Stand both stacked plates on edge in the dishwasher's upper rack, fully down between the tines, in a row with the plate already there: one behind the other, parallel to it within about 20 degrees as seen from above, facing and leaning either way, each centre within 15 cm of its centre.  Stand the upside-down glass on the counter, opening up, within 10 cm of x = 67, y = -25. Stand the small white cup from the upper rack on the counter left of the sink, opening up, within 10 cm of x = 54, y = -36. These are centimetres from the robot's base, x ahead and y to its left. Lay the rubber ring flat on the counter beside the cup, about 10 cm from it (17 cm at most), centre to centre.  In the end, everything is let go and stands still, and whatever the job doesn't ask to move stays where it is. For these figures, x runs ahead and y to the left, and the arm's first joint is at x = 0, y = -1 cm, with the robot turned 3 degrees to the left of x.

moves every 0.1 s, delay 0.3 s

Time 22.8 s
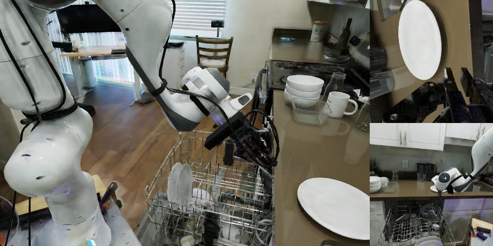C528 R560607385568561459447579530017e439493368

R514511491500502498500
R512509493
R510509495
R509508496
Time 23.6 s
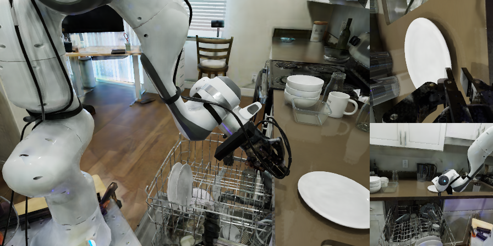C528 R567611380569558457450581530017e447495367

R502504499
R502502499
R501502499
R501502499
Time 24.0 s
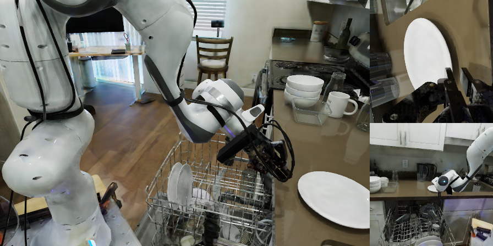C528 R569612379569558457450581530017e449495367

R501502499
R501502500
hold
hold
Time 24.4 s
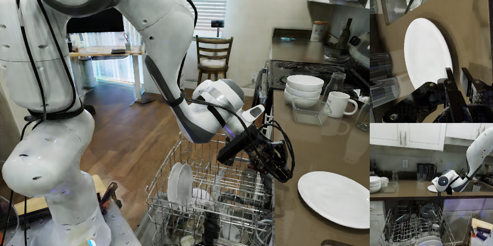C528 R569612379569558457451582530017e449495367

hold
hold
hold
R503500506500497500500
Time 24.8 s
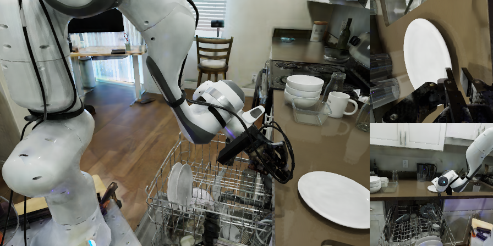C528 R569613378569558456451582531017e450495367

R506500512500494500500
R512504512500493500500
R516509511501493500500
R517514506502495501500
R517517501502497502500
R514515499502498502500
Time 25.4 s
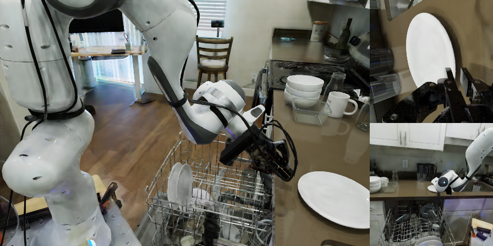C528 R572612380572556458451583527017e451496367

R512513499503499502500
R510511499503499502500
R509510499503499502500
R507508500502499502500
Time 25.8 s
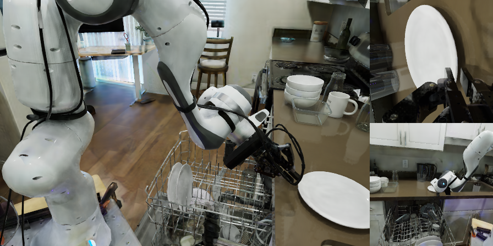C528 R576615379573555459451583526017e456498367

R507508500502498502500
R507508500502498502500
R506508500502498501500
R504507500503499501500
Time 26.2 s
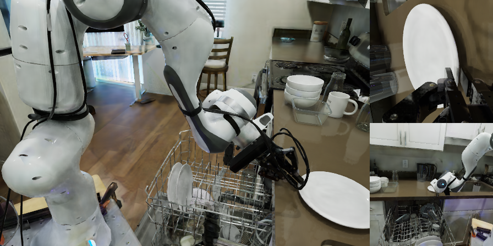C528 R579617378572556459451583526017e459499366

R502505501503499502500
R501504502503499502500
R500502503502499502500
R499502503502499502500
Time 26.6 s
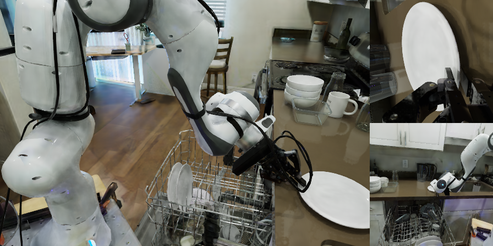C528 R580619378573555460451583526017e461500366

R499502503502499502500
R499502502
hold
R499501500501499501483
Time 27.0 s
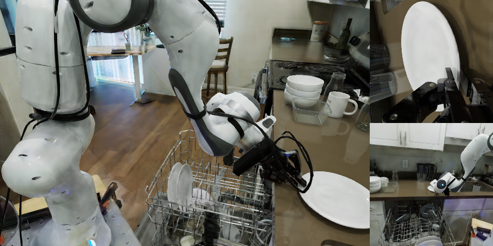C528 R580619378573556460451583526017e462500366

R499500500500500501483
R499499500500500500486
R498501500499500501494
R498501500499500501494
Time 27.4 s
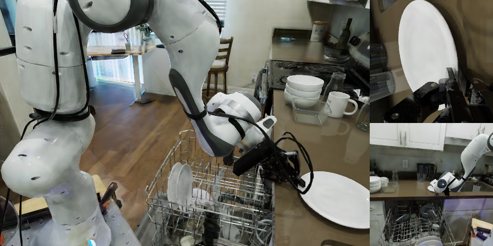C528 R581620378572557462450582527010e462500366

R498501500499500501494
R498501500
R498501500
R498501500
R498501500
R498501500
R498501500
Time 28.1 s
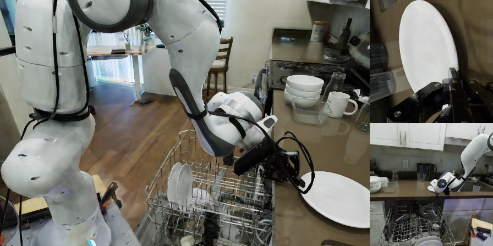C528 R581619378572557462450582527006e462500366

R497489500501500502494
R497477500502499504494
R492462504503499507494
R489450507504498507494
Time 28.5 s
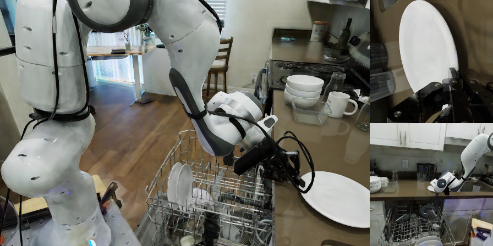C528 R581619378572558461449582527006e461500366

R479441515504498507494
R469436522504498507495
R461443525504498506495
R458451527502498505495
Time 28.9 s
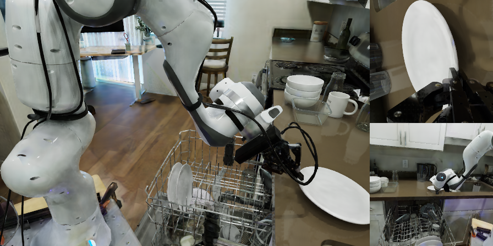C528 R579613381566565463441576529005e456497366

R458456525501499503495
R469466514
R470470512499501501495
R468473513499501502495
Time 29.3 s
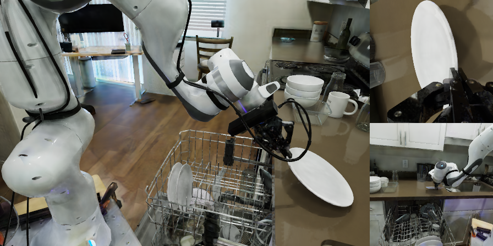C528 R570601390559574470433567532005e442494367

R464474518500501504495
R470475514
R469474515499501502495
R467475515499501503495
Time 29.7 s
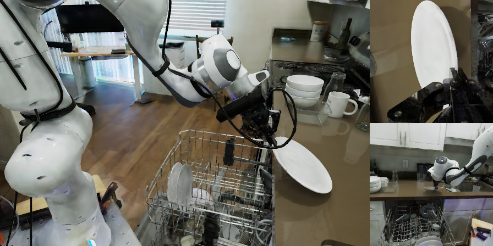C528 R562597398555579473429562533005e434492367

R464475519499502504495
R470477514
R469477516499501502495
R468477517500501503495
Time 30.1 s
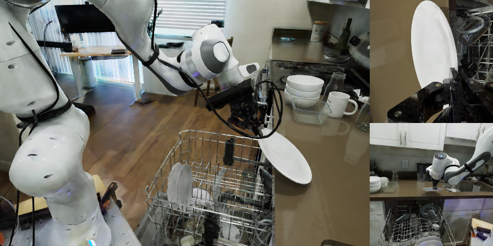C528 R553594406550583476424556534005e427492367

R465477519501501505495
R473478513500502503495
R472479515500501504495
R471481517501501506495
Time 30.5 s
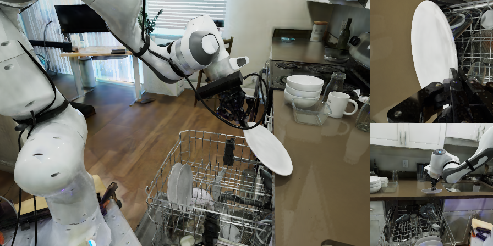C528 R543593414545587479420550535005e423492367

R474483516501501507495
R474487519502501510495
R474492519503500512495
R477501517505500516495
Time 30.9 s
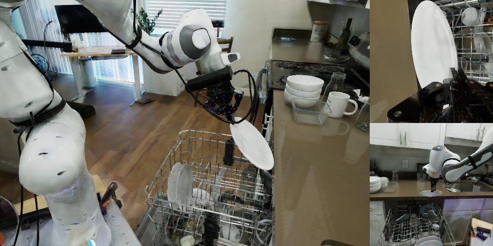C528 R534592421538591482416542535005e420492365

R481509515506500519495
R488518511507499522495
R494524509507499524495
R497528509507499525495
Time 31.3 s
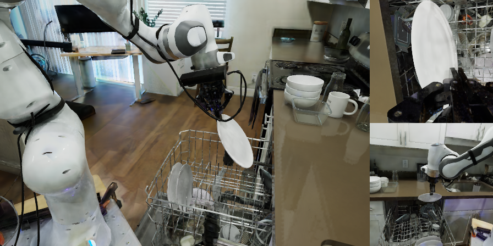C528 R525593428524596488411527536005e420492365

R497530509508499525495
R497528510507498524495
R498524510506498522495
R498518509505499519495
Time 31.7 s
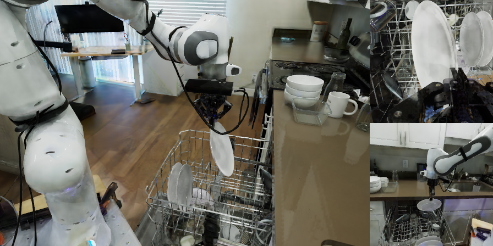C528 R520603431501600499406501535005e429492367

R501507507502500513495
R501503505501500511495
R500500503501500509495
R499500502501500509495
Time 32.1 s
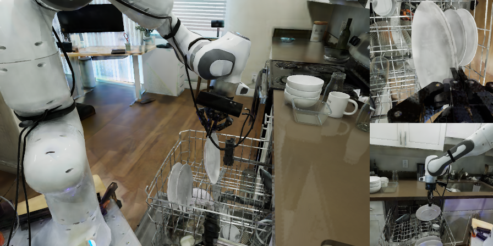C528 R518613433480598507408479532005e441494371

R499500500501500509495
R500500500501500509495
R501498499500500507495
R501498499500500507495
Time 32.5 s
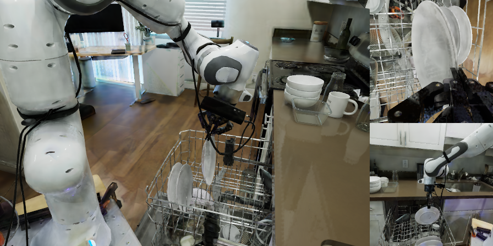C528 R518616435472596510409471530005e446495373

R500498500500501507495
R500496499499501507495
R500494498499501505495
R501492498498501504495
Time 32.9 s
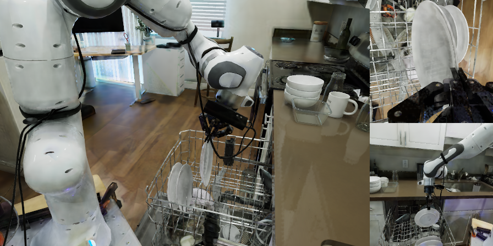C528 R517619435467594512411465528005e450496374

R501490498498501503495
R501489497498501503495
R501489497498501503495
R501491497498501502495
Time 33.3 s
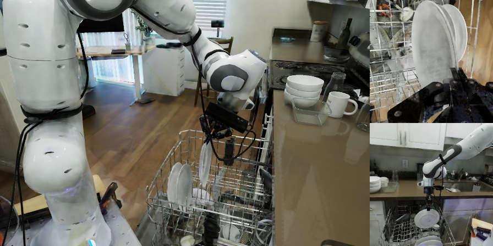C528 R517620436465593513411462527005e452497375

R501495497
R500498498
R499500498
R499501498
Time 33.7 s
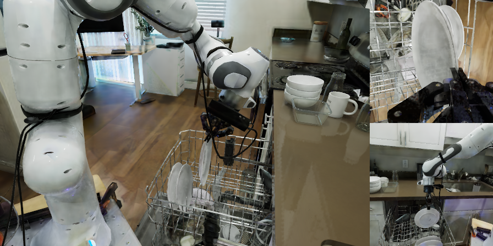C528 R517618436463592513412460527005e452497374

R500501498
R500501498
hold
hold
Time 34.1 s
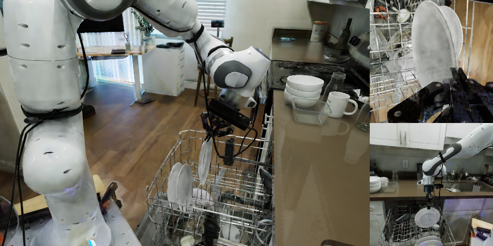C528 R517617435462592513413460528005e452497374

hold
hold
hold
R492507503
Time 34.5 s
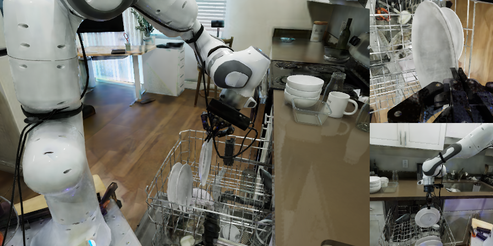C528 R517617435462592512413461529005e452497374

R486513505499501499495
R477524507
R473534509499502498495
R477532507500502498495
R483538506501503498495
R490542504502503498495
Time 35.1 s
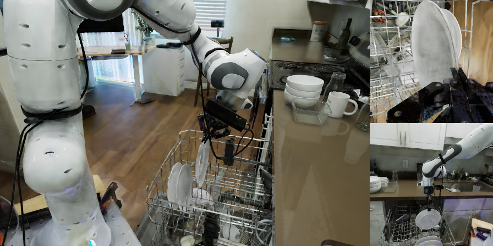C528 R514620436462592510413460529005e452497375

R496533503502503498495
R497537503502502499495
R498541504503502499495
R499532505503502499495
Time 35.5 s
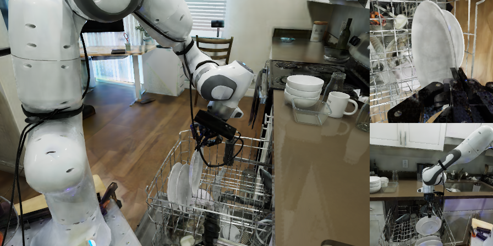C528 R509631437463592508413462530005e454498377

R497535505503501498495
R497535505503501498495
R497527505503500498495
R495526504502500497495
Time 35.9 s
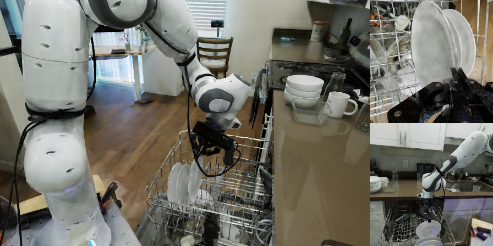C528 R508641437463592508413462532005e459501380

R495525504502500496495
R496519503502500495495
R495519502502500495495
R495517501501500495495
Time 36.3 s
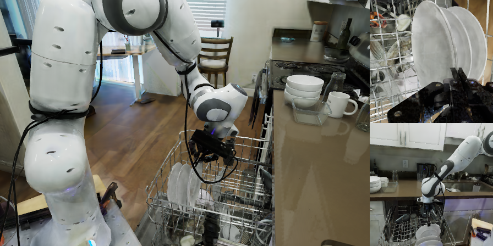C528 R508649438464593508413463532005e463504382

R495516501501500496495
R495515500501500496495
R497511500501501497495
R497510499501501496495
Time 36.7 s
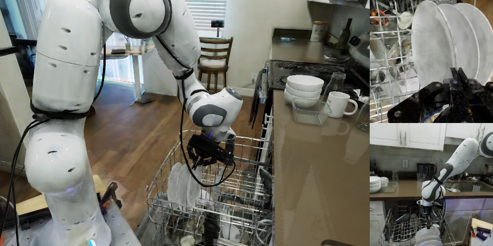C528 R507654439467594508412466532005e465505384

R497510499500501496495
R497511499500501496495
R496511499500501496495
R497509498500500497495
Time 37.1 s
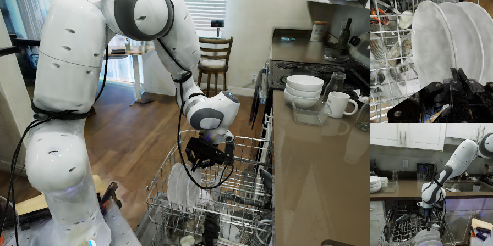C528 R506657439468594508411467532005e466506385

R498506498
R499504497
R499503497
R499503498
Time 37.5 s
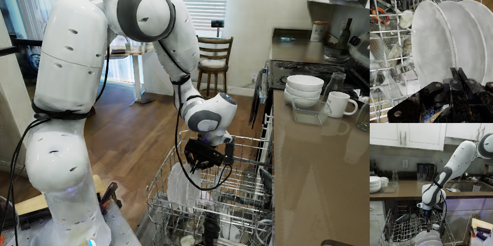C528 R505659439469595508411468532005e466507386

R499503498
R499503497
R499503497
R499503496
R499502496
R499502496
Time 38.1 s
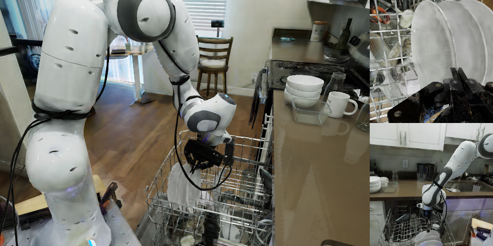C528 R505659440470595508410469532005e466507386

R499502496
R499502496
R499502496
R499502496
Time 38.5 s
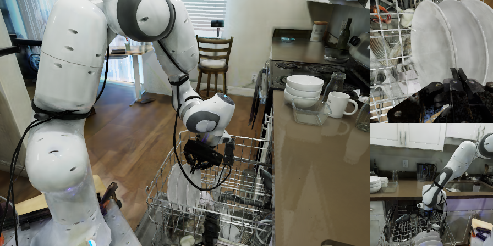C528 R505659440471595508410470532005e466507386

R499502496
R500501496500500500523
R500500496500500500523
R501487496500500500522
R503473497500500500512
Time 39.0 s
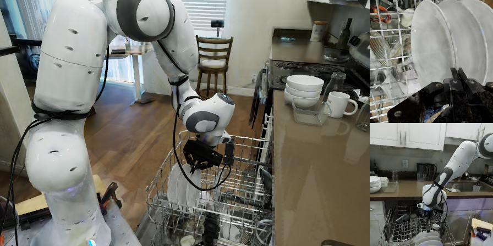C528 R505659440471595509410470532005e466507386

R509464494499499496500
R510459489497497493500
R513465482494494488500
R515473476492493485500
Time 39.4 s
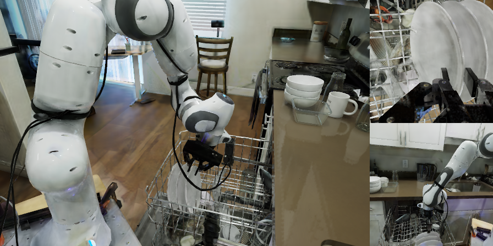C528 R506658439473596509409472532028e465506385

R517481474491492482500
R519486475492492480500
R519489476492491479520
R520489477492491479520
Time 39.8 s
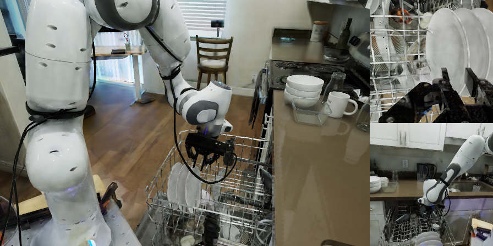C528 R511650435485599502405485527028e458501382

R521488477492491479517
R522487477493492479507
R516489483492472488500
R510491490489453497500
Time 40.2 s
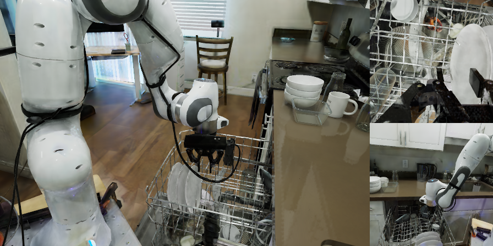C528 R518649428507599492402508516045e454499380

R506492495485437504500
R506492497483431507500
R506492497487447506500
R507493497487445506500
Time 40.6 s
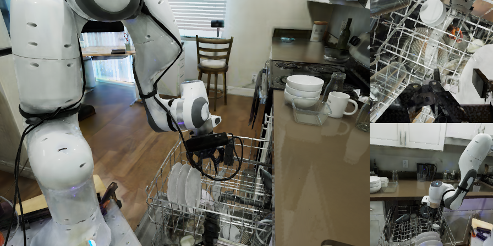C528 R521647423522597488403520485048e452498379

R507493496485438507500
R507493496483429508500
R507493497483428508500
R506493497486445506500
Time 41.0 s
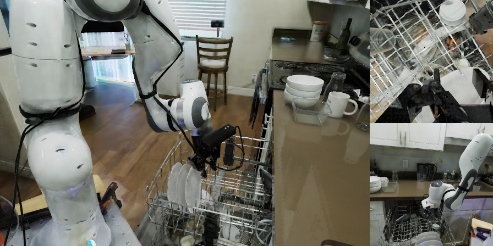C528 R521647423522597488428508431048e453498378

R506493497486443506500
R506493496484438506500
R512504488482446503500
R519514480481458499500
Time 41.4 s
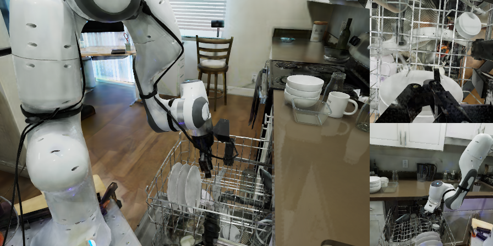C528 R521647423522597489485492401048e453498377

R523524473481469496500
R526532471481475495500
R531536472481478494500
R534537475481480492500
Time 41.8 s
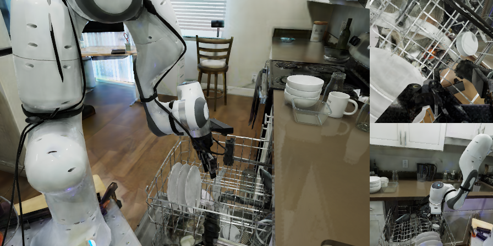C528 R522648421527595486535477409048e455499377

R532539480482482492500
R528539485485485492500
R525536490487487493500
R522525495491492494500
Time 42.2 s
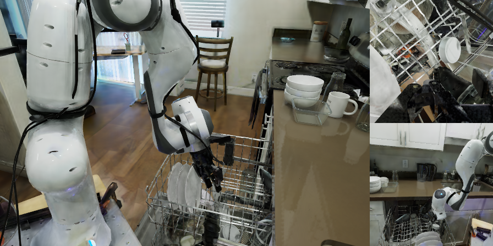C528 R526658411536591478555460427048e462503380

R521521497493494495500
R520517498494496495500
R519515497494496495500
R518514497495497495500
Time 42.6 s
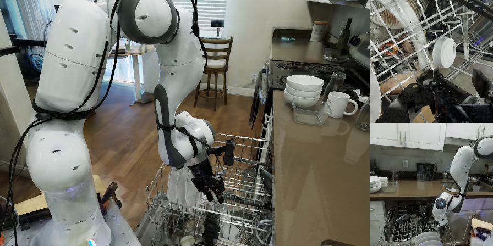C528 R527668408543586474563451440048e470509386

R518513497495497495500
R518511498496498495500
R518510498496498495500
R517510498496498495500
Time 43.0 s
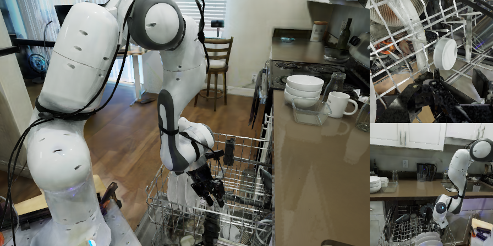C528 R528672407546585473565447445048e473512388

R517510498496498495500
R517507499497499496500
R517504500498500496500
R517502500498500496500
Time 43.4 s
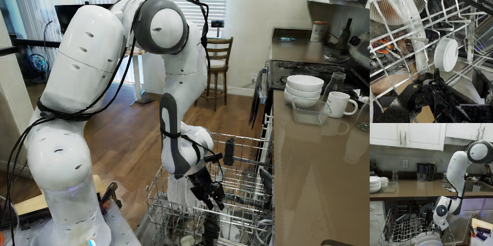C528 R528675406548583472566445448048e474514390

R517500500498500496500
R517500500498501496500
R516500500498501497500
R514501501
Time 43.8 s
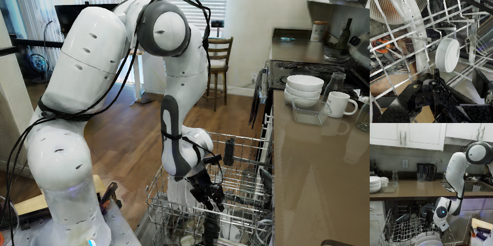C528 R528676406548583472566444450048e475515391

R509502501
R504502500
hold
hold
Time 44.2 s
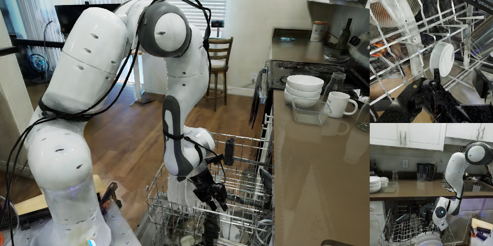C528 R532676406551581471565442450048e476516391

R498499499
R498498499
R499498499
R499498499
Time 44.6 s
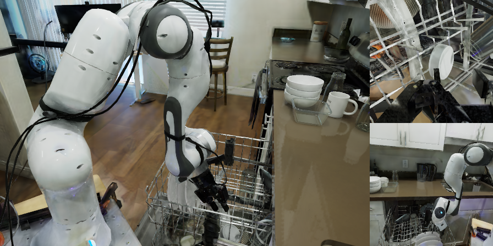C528 R533677406551581471564442450048e476517392

R499498499
R499498499
R499498499
R499498499
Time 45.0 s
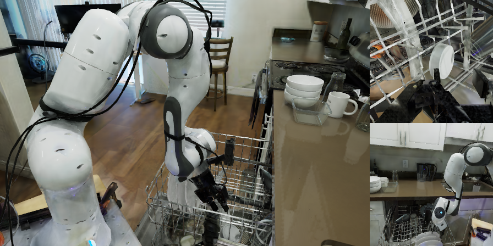C528 R533677406551581470564442450048e476517392

R499498499
R499498499
R499498499
R499498499
